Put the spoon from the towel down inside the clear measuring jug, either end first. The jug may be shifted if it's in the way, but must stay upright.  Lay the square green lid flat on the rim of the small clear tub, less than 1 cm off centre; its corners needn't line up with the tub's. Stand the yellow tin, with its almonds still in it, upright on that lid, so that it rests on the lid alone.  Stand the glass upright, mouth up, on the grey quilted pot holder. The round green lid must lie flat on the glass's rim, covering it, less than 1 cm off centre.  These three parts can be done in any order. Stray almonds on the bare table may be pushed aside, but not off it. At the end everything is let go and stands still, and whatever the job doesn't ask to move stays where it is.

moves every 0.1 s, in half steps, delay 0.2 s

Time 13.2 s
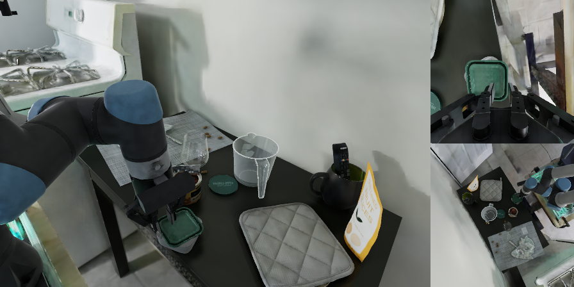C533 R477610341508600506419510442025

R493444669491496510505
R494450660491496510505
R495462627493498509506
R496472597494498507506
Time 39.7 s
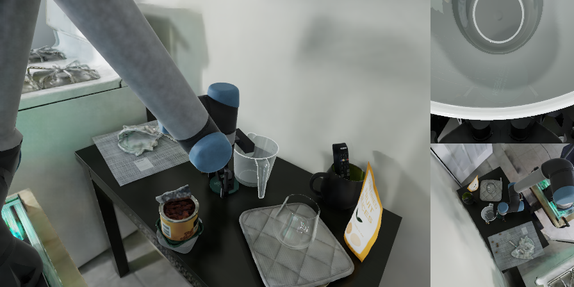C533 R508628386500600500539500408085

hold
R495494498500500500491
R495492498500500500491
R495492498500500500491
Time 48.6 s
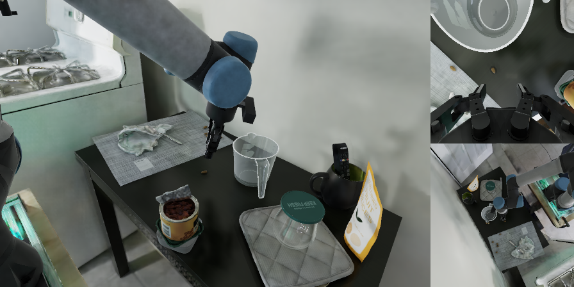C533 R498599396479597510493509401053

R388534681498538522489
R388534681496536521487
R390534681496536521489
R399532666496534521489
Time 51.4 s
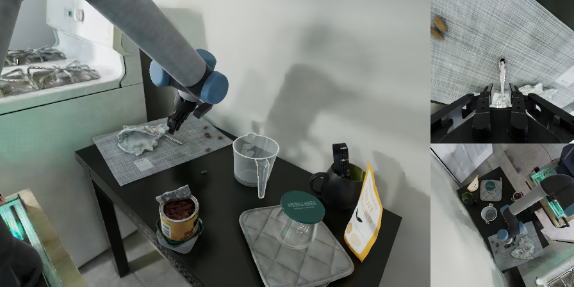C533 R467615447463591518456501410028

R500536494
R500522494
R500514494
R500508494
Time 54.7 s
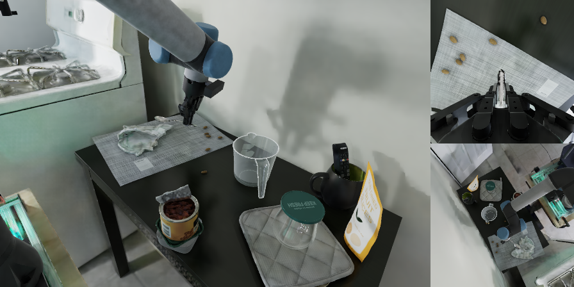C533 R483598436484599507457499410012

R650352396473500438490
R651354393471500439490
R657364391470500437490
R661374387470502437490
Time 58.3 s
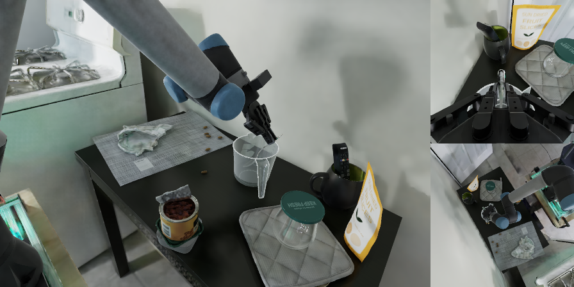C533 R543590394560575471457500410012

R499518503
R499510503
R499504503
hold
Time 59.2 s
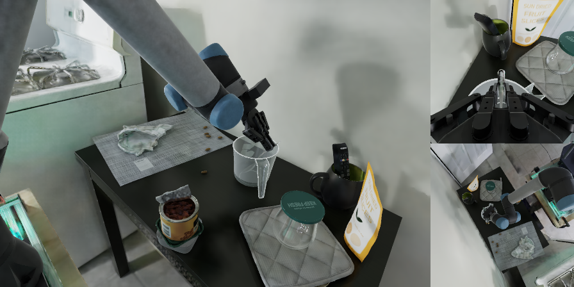C533 R543595395560575471457500410012

R500500500500500500515
R494488502500500500511
R491478504
R477446512
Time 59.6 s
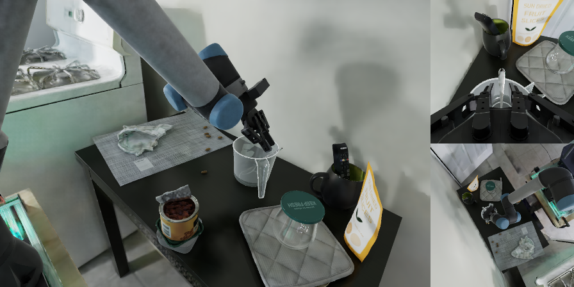C533 R543595395560575471457500410027

R464414517
R453390523502500499540
R444374527501500497540
R450386525501500497540
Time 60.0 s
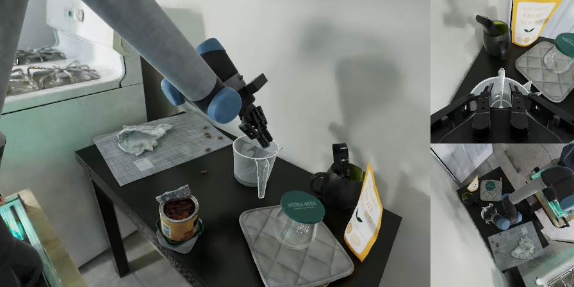C533 R541591396560575471457499410027

R459402521501500497540
R472430516501500497540
R485454510502500499532
R493470505502500499518
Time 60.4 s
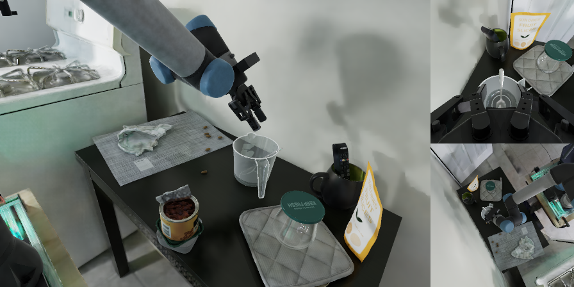C533 R534578399560575471457499410060

R497480503502500499518
R501484502502500499510
R502486504
R502488504
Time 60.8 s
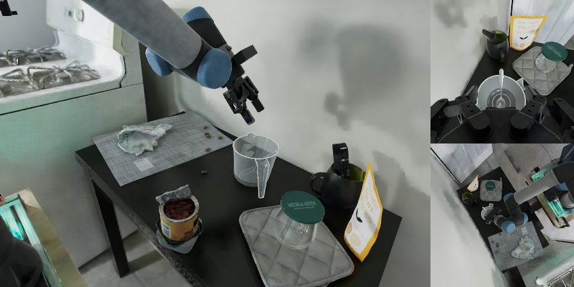C533 R533575399560575471457499410084

R501492502
R501496502
hold
hold
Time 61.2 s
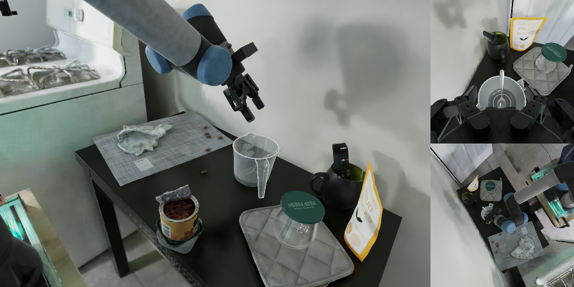C533 R533574400560575472457500410085

hold
hold
hold
hold
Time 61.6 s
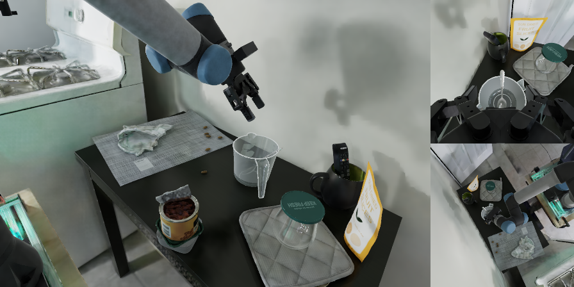C533 R533573400560575472457500410085

hold
hold
hold
hold
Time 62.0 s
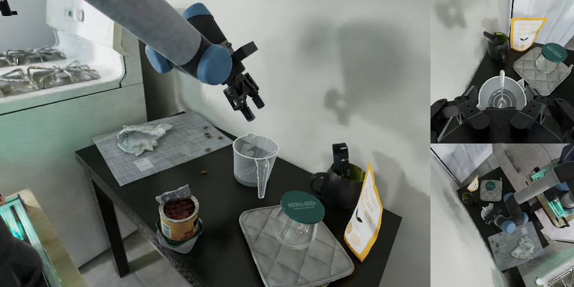C533 R533573400560575472457500410085

hold
hold
hold
hold
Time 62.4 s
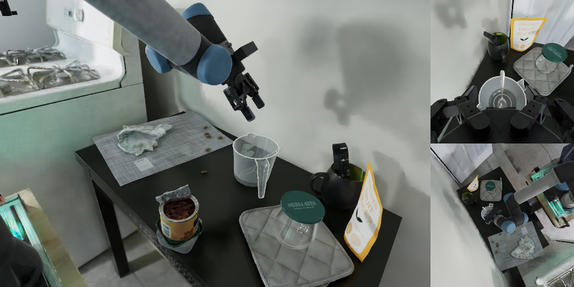C533 R533573400560575472457501410085

done
